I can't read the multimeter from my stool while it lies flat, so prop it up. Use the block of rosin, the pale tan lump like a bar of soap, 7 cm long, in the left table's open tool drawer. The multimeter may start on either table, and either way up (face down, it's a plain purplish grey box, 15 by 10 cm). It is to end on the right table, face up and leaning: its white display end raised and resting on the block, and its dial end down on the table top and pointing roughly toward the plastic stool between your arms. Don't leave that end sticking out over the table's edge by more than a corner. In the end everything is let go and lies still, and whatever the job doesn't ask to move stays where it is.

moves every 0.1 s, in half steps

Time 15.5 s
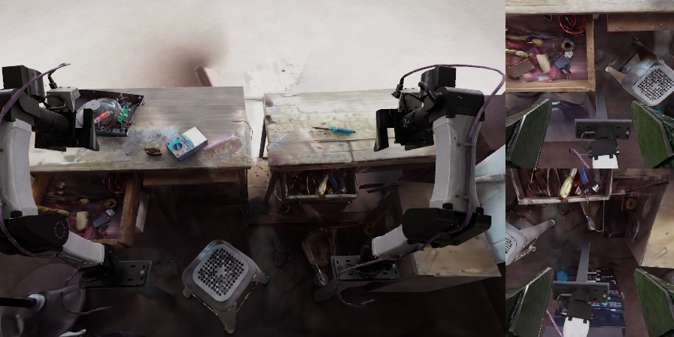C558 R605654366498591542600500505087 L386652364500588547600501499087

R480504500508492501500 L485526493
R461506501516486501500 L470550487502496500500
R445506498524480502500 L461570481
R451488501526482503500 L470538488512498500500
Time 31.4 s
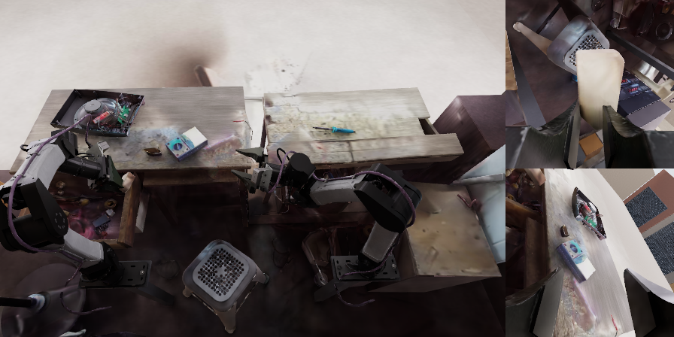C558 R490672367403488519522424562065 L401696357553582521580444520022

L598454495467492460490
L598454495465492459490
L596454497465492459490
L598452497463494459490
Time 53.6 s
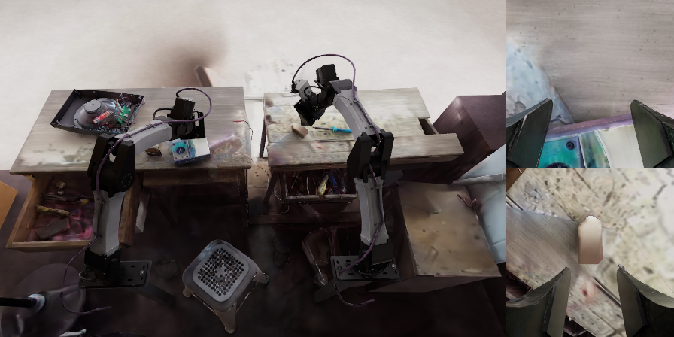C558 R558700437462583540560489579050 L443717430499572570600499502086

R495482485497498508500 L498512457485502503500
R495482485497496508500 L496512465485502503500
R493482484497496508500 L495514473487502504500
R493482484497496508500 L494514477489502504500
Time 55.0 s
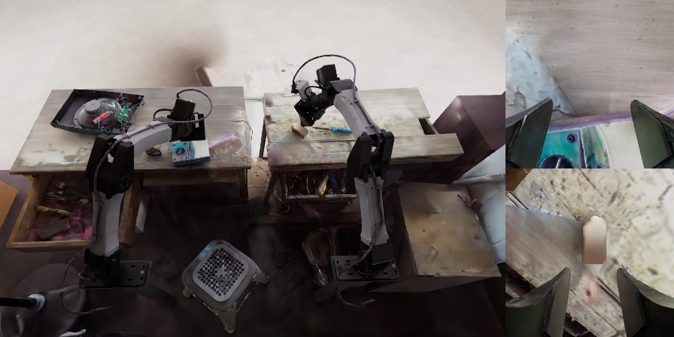C558 R558700436460583538560492580050 L443717428499573569600500502086

R497482493 L493514481489500504500
R497482493 L493514481489500504500
R474480477499508508513 L494516477489500504500
R448476462498518514513 L493518470489500502500
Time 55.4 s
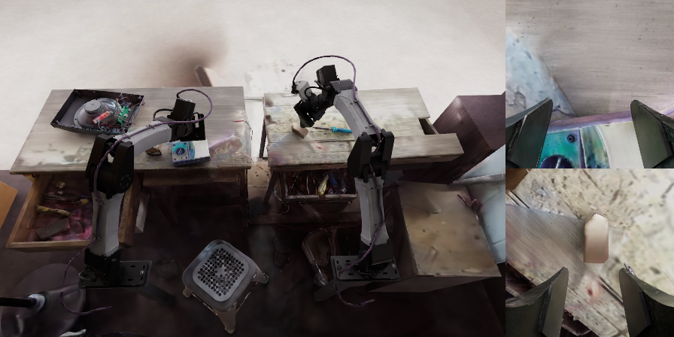C558 R558702434460584537561495579058 L443717428499573569600500502086

R426472448499526518508 L494520464489502502500
R432454472507522516500 L496520467489502502500
R422442482515524517513 L495522469489502502500
R426444485515530517513 L495524471491502505500
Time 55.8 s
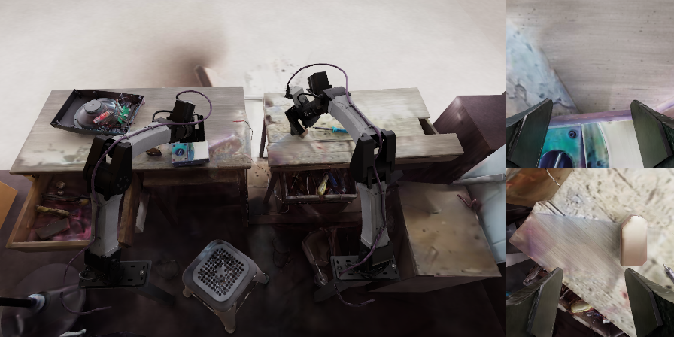C558 R548702425458583537568502573071 L443717425499573568600500502086

R426456471509536518508 L496524467491502505500
R440458483510528514500 L495524469491502505500
R436458485509530516512 L497528469491502505500
R434460480509536518512 L496530467491502505500
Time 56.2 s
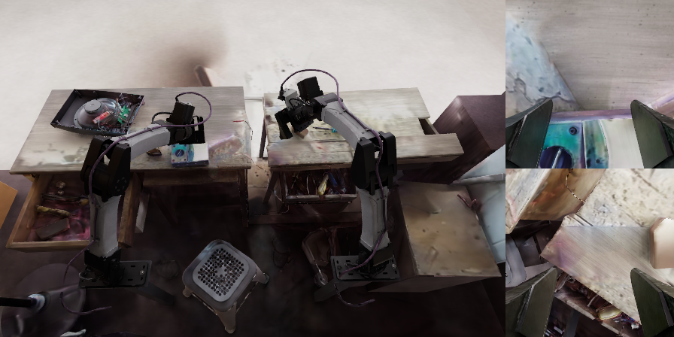C558 R539701419457581540576508564083 L443717423499573569600499502086

R432464472507538518507 L496530465489502504500
R421464466510540524500 L496530465489502504500
R417462467511542528500 L496532465489500504500
R435464478512538526500 L494532466489500504500
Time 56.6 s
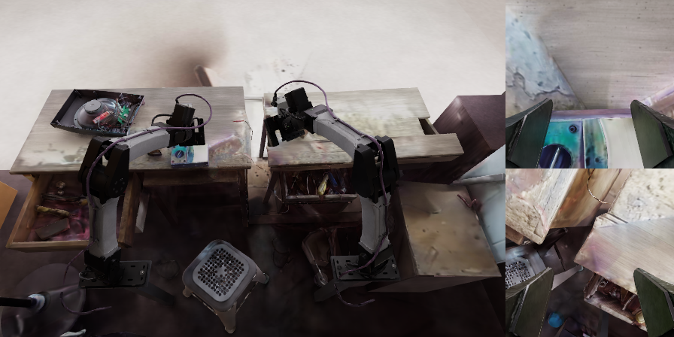C558 R528702410458580544584515552086 L444717421500572569600499501086

R434462482513542529500 L494532466487500504500
R430466481514546533500 L492532466487500504500
R442468484513540529500 L492532466487498504500
R434464482515540531500 L492532464487498504500
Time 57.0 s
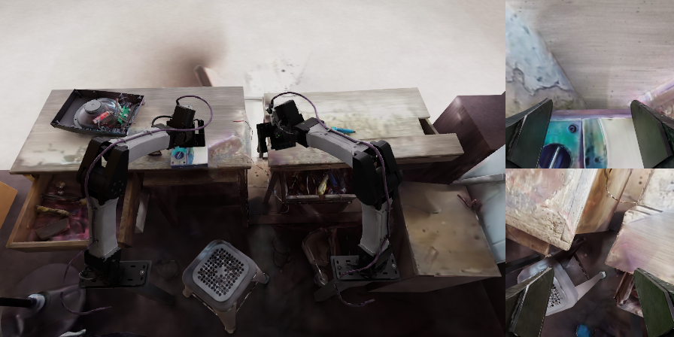C558 R520704404458577549589523540086 L444717420500572569600500500086

R430460483516544533500 L492534464487498502500
R443460488515538529500 L492534466487498502500
R434462482514540533500 L491534468487498502500
R432462482516544535500 L491534472487498502500
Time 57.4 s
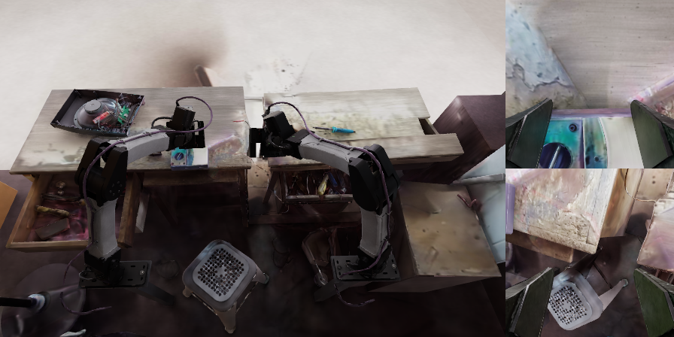C558 R510706398459572556591533525086 L444716418500572570600500500086

R448462487515540531500 L492534474487498502500
R438462483514542535500 L492534474486498501500
R433460486513546539500 L492534476485498503500
R428468483514550545500 L492534476485498503500
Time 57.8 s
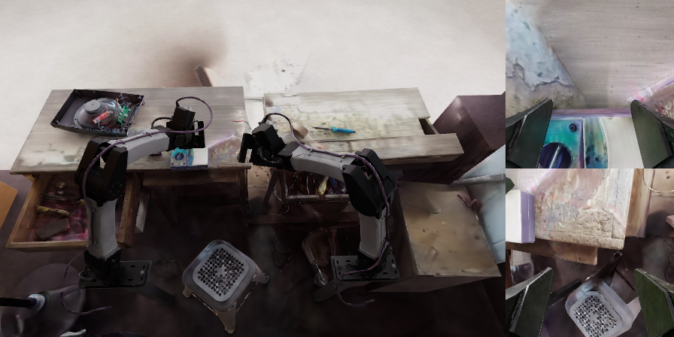C558 R500706392461567563590543511086 L444716418500572570600500500086

R423476478512550549500 L490534476487498504500
R426486485511550553500 L492534476486498501500
R428496491509550552500 L492534476486498501500
R430510496507552552500 L492534474486498501500
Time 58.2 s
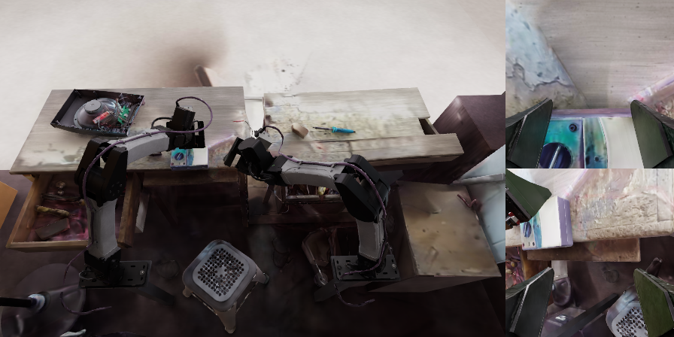C558 R488705386460556572579561496086 L444716418500572570600500500086

R433522490503550549500 L490534476487498504500
R433522488503550549500 L490534476487498504500
R431512488505550552500 L490534476485498503500
R424502495509550554500 L492534476486498501500
